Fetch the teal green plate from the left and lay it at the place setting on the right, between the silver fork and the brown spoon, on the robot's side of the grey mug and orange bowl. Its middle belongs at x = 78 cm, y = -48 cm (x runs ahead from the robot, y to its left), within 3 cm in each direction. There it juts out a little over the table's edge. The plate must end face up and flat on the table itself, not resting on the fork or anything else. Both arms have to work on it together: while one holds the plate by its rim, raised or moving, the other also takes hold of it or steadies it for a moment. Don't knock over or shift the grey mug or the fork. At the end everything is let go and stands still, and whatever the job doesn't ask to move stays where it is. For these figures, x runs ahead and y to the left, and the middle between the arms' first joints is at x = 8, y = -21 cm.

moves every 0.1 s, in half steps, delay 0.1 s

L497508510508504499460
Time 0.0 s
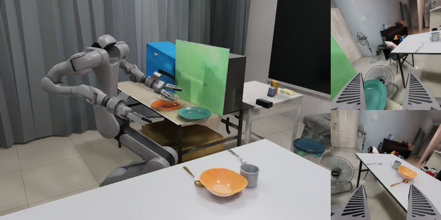C520 R481649618588535469479471407119e336612694 L525647737588534467457528414119e409587836

L495516521516506496460
L489532534524510496460
L485542541532514495460e466470495
L481550549537514497461e447478489
L484552563539512497485
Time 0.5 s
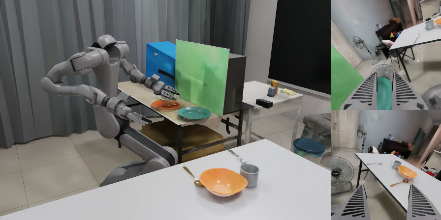C520 R481649618588535469479471407119e336612694 L523653745587537466451549428028e404582835

L484552563540514494500
L486552562540514494500e432502471
L486550562540514494500
L488546562538514493500
L485548559538514495500e463502479
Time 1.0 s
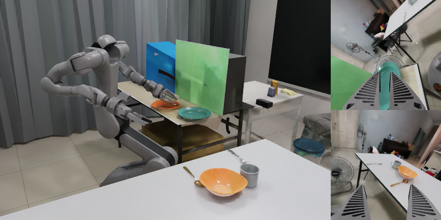C520 R481649618588535469479471407119e336612694 L520665760585543469447574459026e392580830

L484548557540514494500e467506480
L487546558540514492500
L484548557540516492500
L486542550536514494500e483506489
L488538545530512496500e480512486
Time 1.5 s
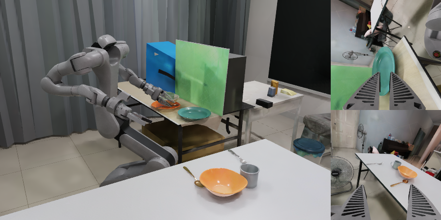C520 R481649618588535469479471407119e336612694 L516677774584548474449586496026e387580828

L491530535524510496500
L493524528520508497500
L495514517514506497500e475518479
L497510514508502499500e464524470
L501504510
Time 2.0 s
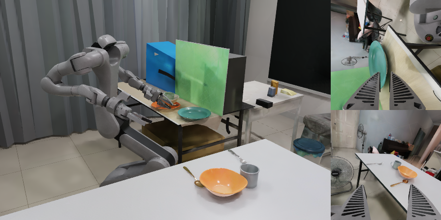C520 R481649618588535469479471407119e336612694 L515682780583550476451586513026e384583825

L501500504
hold
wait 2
L517512494
L535522490
L554530485501502497500e519576493
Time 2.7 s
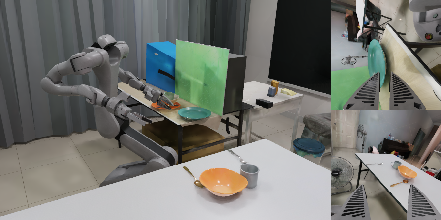C520 R481649618588535469479471407119e336612694 L517684780583551477451586513026e383587823

L563534482e526586491
L565530481
L560524485
L545518490
L533512492
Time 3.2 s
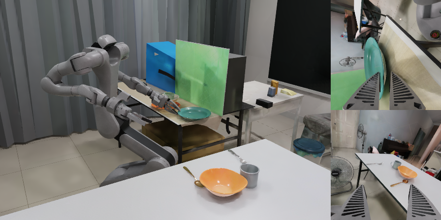C520 R481649618588535469479471407119e336612694 L531692775583550476452587514026e390604823

L518506496
L506502500
hold
hold
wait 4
R505504509494496502460 L501498502500500500474
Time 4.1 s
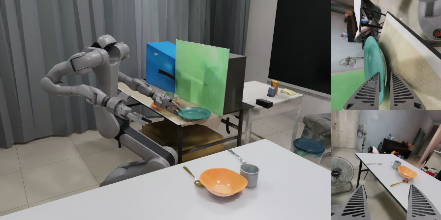C520 R481649618588535469479471407119e336612694 L533693775583550476452587514026e393607823

R512506517489490504460 L500498500500500500474
R520510527480482505460 L500500500500500500493
R526512537474478505462 L500498500500500500495
R531514544470474506472 L499482498500508500495
R533514545469472509495 L499468496501518502495
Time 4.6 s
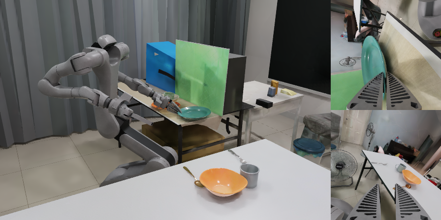C520 R486652624590535476495454412034e333615685 L533692776583550475452587515006e394604825

R535514549467472510500 L497456473501530502495
R532516548467472508500 L495452455501538502495
R532518548469472507500 L496454423501542504495
R533516550469472509500e512534451 L497458397501546504495
R534516547467472510500e519536453 L502462376501544502495
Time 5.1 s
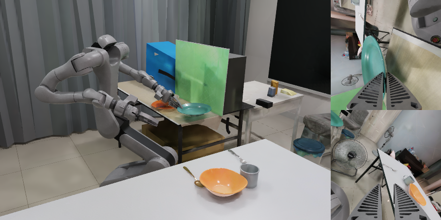C520 R494657637592538488520431430035e332621670 L534680762570552451458586531006e405595832

R534514543469472507500 L507470370501540502495e589510517
R533514544469472507500 L512474366501536502495e598516512
R533514545467472508500 L514476367500534500495
R534514543467474508500 L514480367500532500495
R534514541469474507500 L517482369500530500495
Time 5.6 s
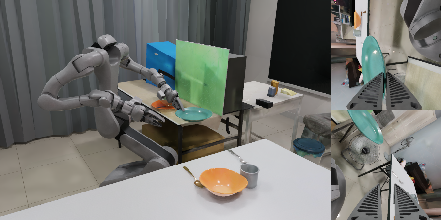C520 R500661648590543498538418457035e338629658 L535676733552554434467584542006e427596835

R533514539469474507500 L520484372501528497495
R534512543467472508500 L522482373501526496495
R532508537469474507500 L525480387501522496495
R532504531472478506500 L532474399500520494495
R526504525480484503500 L533472420500516494495
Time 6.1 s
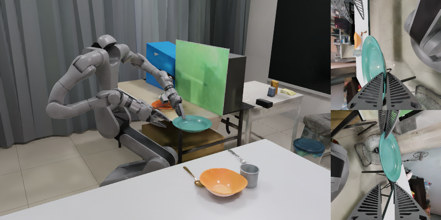C520 R507666658586551506551415490035e349638646 L534678702534555424475583549006e457596830

R523502517484486502500 L540462435499510492495e537548472
R515504512488490502500 L527468452498506494495e512558481
R511500507490494501500e518510498 L514476461495506498495
R505500502494496500500 L507490483
R503498501 L506492494
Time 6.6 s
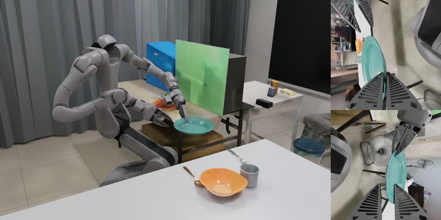C520 R511667662584554508554416504035e357642642 L538675689529555421480584551006e467603824

L501496497
hold
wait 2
R520512501
R539524501
R552526503
